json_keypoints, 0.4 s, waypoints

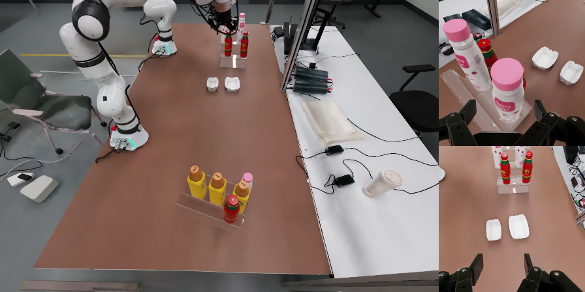R 520 -194 484, 6 52 -85, 99 -11 0, 62. L 502 402 329, 45 -54 -72, -76 -65 1, 82. Camera 534 -1246 930, -2 59 -80, 100 4 0
{"right": {"points": [513.6, -256.9, 585.9, 479.8, -189.6, 483.9, 561.0, -198.5, 483.8]}, "left": {"points": [448.6, 466.3, 415.0, 463.6, 369.0, 329.6, 540.7, 435.1, 328.2]}}

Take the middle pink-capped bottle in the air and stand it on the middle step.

{"right": {"points": [513.7, -256.9, 586.0, 479.4, -189.5, 484.2, 561.3, -198.5, 484.0]}, "left": {"points": [400.8, 513.3, 478.6, 416.7, 415.7, 393.5, 494.7, 482.0, 393.6]}}
